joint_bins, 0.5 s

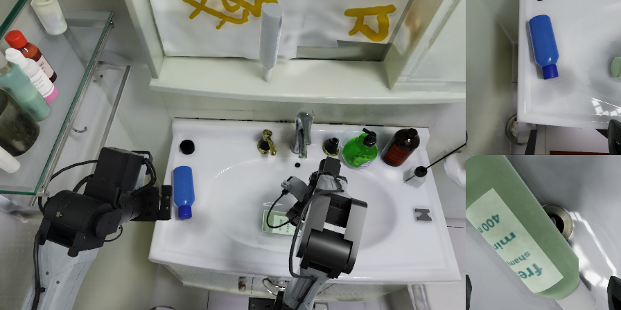R joints -16 106 55 -37 -11 -65, 281 -315 -9, 12 15 -98, 60 -80 -5, 97. L joints -15 77 98 -83 -8 -15, 258 87 319, 48 -10 -87, -20 -98 0, 98. Camera -33 -81 940, 50 -5 -86, -15 -99 -4

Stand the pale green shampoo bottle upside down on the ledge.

127 129 129 126 126 43 254 128 128 128 128 128 128 255
